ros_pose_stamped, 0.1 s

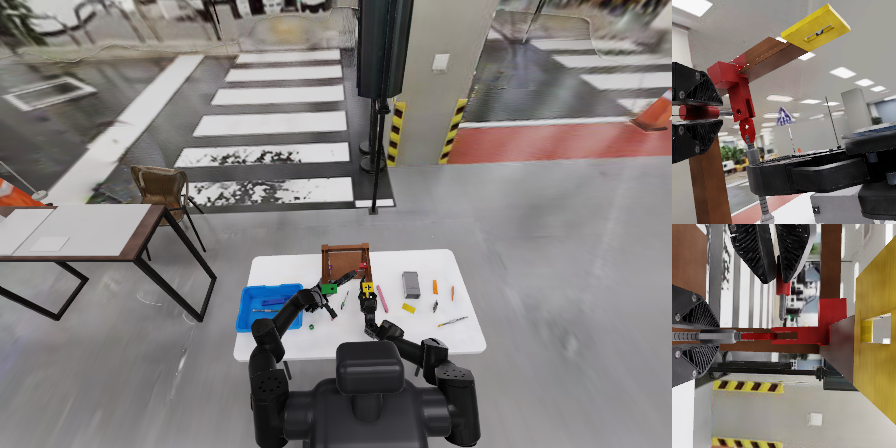R 592 -79 149, 100 1 1, 1 -100 3, 13. L 589 -17 218, 48 -87 13, 27 0 -96, 12. Camera -84 47 1376, 65 1 -76, -2 -100 -3
right_pose: {position: {x: 0.5925, y: -0.0789, z: 0.1492}, orientation: {x: 0.702, y: 0.013, z: 0.712, w: 0.007}}
right_gripper: {position: 0.0129}
left_pose: {position: {x: 0.5891, y: -0.0167, z: 0.2177}, orientation: {x: -0.088, y: 0.653, z: -0.702, w: 0.272}}
left_gripper: {position: 0.0120}

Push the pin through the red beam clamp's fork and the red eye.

right_pose: {position: {x: 0.5927, y: -0.0780, z: 0.1576}, orientation: {x: 0.701, y: 0.012, z: 0.713, w: 0.006}}
right_gripper: {position: 0.0000}
left_pose: {position: {x: 0.5891, y: -0.0168, z: 0.2176}, orientation: {x: -0.087, y: 0.653, z: -0.702, w: 0.272}}
left_gripper: {position: 0.0000}
